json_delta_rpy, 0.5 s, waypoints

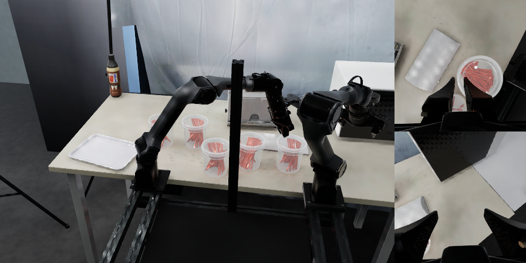R 200 -428 193, 49 -30 -81, -52 -85 0, 100. L 235 -177 132, 13 -31 -94, -90 -44 2, 20. Camera -966 -34 836, 85 14 -52, 16 -99 0

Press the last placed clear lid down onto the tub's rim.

{"right": {"position": {"x": 0.0, "y": -0.2, "z": 0.0}, "rotation": {"roll": 0.0, "pitch": -0.1, "yaw": 0.0}}, "left": {"position": {"x": -21.9, "y": -12.6, "z": 19.1}, "rotation": {"roll": 0.0, "pitch": 0.0, "yaw": 0.6}}}
